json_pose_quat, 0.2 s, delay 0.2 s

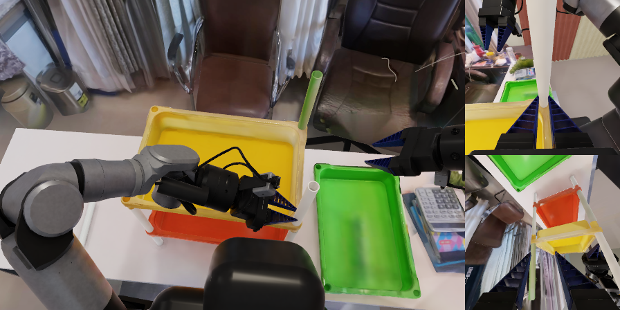R 422 -287 497, 28 58 -77, -90 44 0, 51. L 276 -107 457, -10 -93 -35, -99 11 0, 21. Camera 7 2 1204, 48 5 -87, 8 -100 -1
{"right": {"position": [0.422, -0.287, 0.497], "rotation": [0.287, -0.499, 0.797, 0.182], "gripper": 0.051}, "left": {"position": [0.276, -0.107, 0.457], "rotation": [0.423, 0.551, -0.612, 0.380], "gripper": 0.021}}

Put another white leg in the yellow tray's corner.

{"right": {"position": [0.423, -0.286, 0.497], "gripper": 0.052}, "left": {"position": [0.276, -0.107, 0.456], "gripper": 0.052}}
